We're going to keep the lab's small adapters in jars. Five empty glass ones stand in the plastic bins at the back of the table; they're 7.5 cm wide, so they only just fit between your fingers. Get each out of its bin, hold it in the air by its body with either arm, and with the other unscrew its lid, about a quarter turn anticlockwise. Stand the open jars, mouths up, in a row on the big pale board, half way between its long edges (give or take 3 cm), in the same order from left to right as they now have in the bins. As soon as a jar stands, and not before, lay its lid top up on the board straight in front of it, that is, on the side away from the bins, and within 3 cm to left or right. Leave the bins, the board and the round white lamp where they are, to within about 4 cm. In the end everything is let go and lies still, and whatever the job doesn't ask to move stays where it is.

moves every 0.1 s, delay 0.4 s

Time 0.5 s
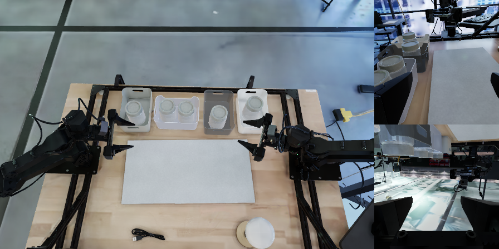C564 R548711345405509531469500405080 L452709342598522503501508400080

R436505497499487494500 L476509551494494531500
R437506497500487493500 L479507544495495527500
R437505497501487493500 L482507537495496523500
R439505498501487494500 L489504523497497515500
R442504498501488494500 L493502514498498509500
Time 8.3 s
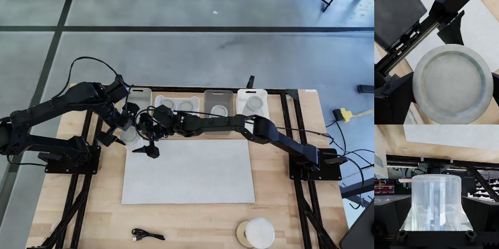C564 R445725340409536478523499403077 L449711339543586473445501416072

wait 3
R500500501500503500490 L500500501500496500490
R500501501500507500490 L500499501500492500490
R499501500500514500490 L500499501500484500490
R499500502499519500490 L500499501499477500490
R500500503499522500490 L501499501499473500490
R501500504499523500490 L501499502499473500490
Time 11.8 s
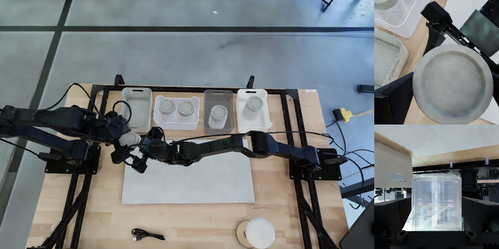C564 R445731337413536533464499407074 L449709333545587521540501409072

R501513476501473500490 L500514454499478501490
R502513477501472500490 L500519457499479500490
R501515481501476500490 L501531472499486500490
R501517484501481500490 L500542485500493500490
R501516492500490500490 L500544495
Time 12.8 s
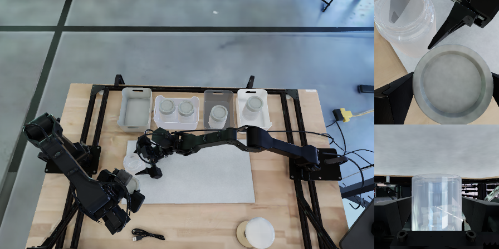C564 R445743320414536465537498407074 L449731299526587541584500445072

R500502500500500500505
R501503499
R501502500
R501503500
hold
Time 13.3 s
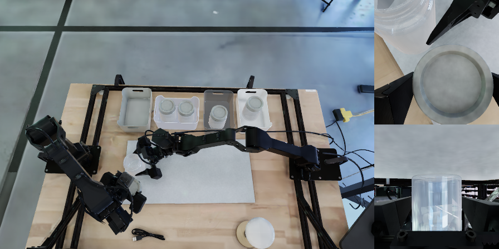C564 R445744320413535465537499407079 L449738299526587541584500446072

hold
R503496502 L500506499
R507491503 L500513500
R513481506 L500523500
R517474507 L501528499
R520467507 L500526499
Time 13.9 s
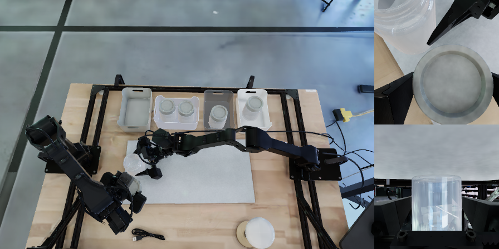C564 R445744320413535465537498407079 L449738299526587542584501446072

R521464509 L500521500
R520464508 L500514500
R518465508 L501510500
R513476504 L501505500500500500514
R509485502 L499503500500500501509
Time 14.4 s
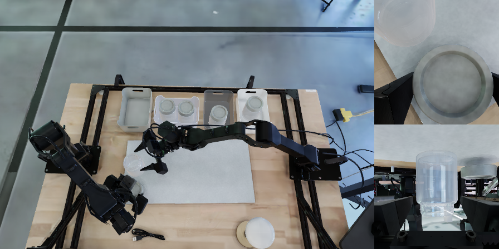C564 R452732323413535465537498407079 L449749299526587541584500446072

R504494501 L499502501500500501507
R501498501 L499502500
hold
L499502500
L499502500
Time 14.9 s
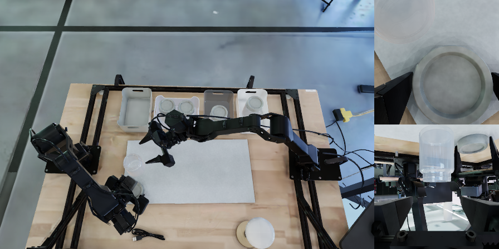C564 R459720326413535465537498407079 L449752299527587542584500445078

hold
L499502500
hold
L499502501
L499502500
L499502501
L499502501
L499502501
R504499501 L499496500
R508500503500499500500 L499491500
R516500505500497500500 L500479499
R523499508500496501500 L500468500
R529500510500496501500 L500458500
R532500511500496501500 L500452500
R534500511500495500500 L501451502
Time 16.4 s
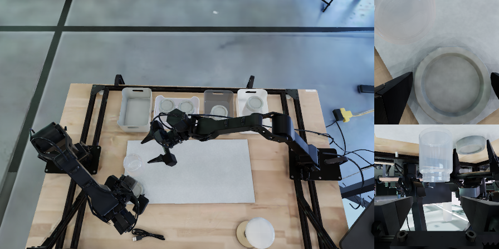C564 R461720327414535464538498407079 L449750299526587541584501445079

R534500512499495500500 L501453505500501499500
R535500513499495501500 L505464521500506499500
R536500513500495501500 L509472535500510500500
R536499512500495501500 L514486550501515500500
R534499511500495501500 L516495557501517499500
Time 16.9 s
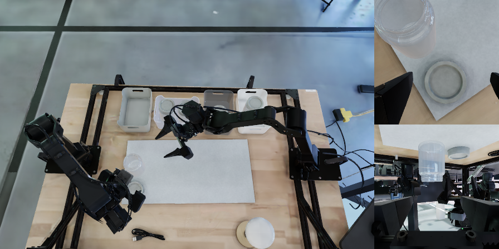C564 R476719331416534457545498411079 L449728299526587541584501445079

R529499510499496501500 L517500562502518499500
R525499509499497501500 L517499562501519499500
R516500505 L517499562501519500500
R510500503500498500500 L517499562502519500500
R504500501 L516500562502518500500
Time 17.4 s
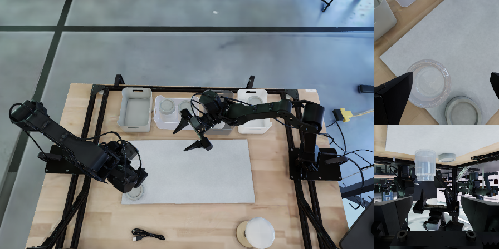C564 R494718337419532450552498415079 L456719321535587534570501428079

L516500563502518499500
L516500562501519500500
L517500561501519500500
L515500556501517500500
L513500551501515500500
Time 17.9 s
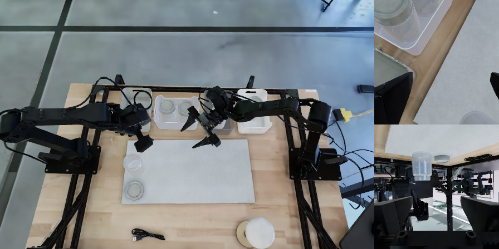C564 R500718339421531447555498416079 L464719352544587522543501410079

L509499535501511500500
L506500523501507500500
L503501509500503500500
L501500503
hold
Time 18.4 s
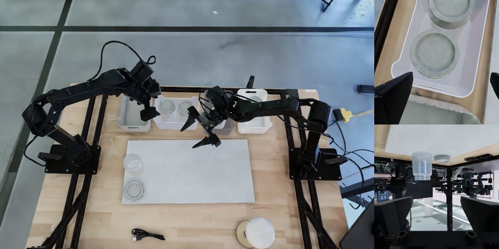C564 R500718339421531447555498416079 L472719379549587509516501401079

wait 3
L504506501
L508511501
L512519501
L515524502
L513522502
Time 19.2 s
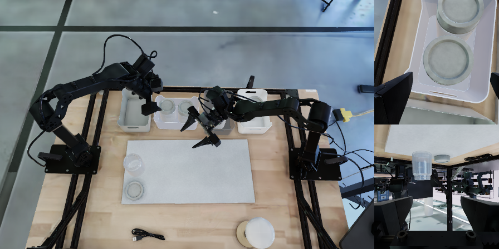C564 R500718339421531447555498417079 L473720383549587507512501401079

L511518501
L507512501
L504508501
L502504500500500500480
L501502499500500500480
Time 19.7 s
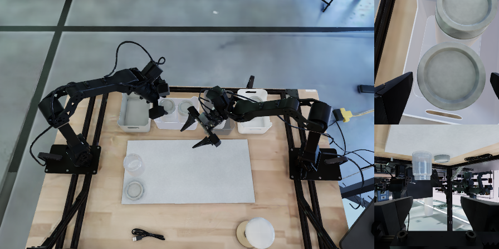C564 R500718339421531447555498416079 L479729383549587506512501401079

L500501500500500500487
L500501500500500500488
L499501499500500500488
hold
hold
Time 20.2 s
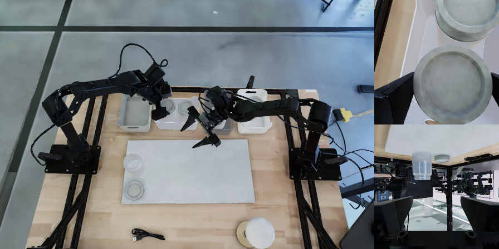C564 R500718339421531447555498416079 L481732384550587507512501401072

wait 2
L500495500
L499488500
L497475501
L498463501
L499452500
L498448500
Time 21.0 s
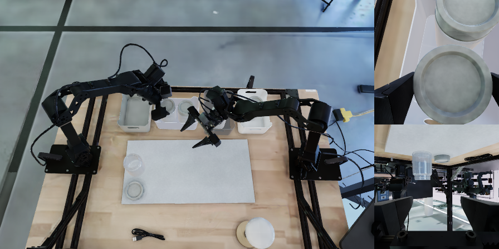C564 R500718339421531447555498416079 L481732383549587506512501401072

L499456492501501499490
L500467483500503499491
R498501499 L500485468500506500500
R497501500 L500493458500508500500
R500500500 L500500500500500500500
